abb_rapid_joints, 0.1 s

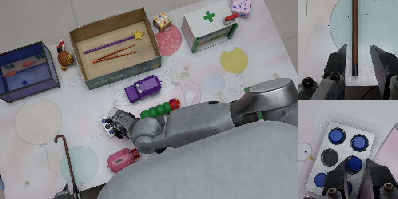R joints -33 72 -63 79 67 -21 38, 321 94 22, 38 32 -87, 64 -77 0, 22. L joints 116 -75 -32 -97 -12 -2 2, 151 295 60, 67 -3 -74, -4 -100 0, 25. Camera 99 33 1221, 21 -7 -97, -31 -95 0
T_ROB_R: MoveAbsJ [-32.6,72.1,-63.1,79.1,66.5,-20.8,38.4], vmax, fine, tool0;
T_ROB_R: g_MoveTo 22.4;
T_ROB_L: MoveAbsJ [115.9,-74.6,-32.4,-97.3,-11.5,-2.2,2.4], vmax, fine, tool0;
T_ROB_L: g_MoveTo 24.7;

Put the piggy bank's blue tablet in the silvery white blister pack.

T_ROB_R: MoveAbsJ [-32.3,69.8,-62.4,85.4,67.8,-23.2,41.6], vmax, fine, tool0;
T_ROB_R: g_MoveTo 22.2;
T_ROB_L: g_MoveTo 24.3;
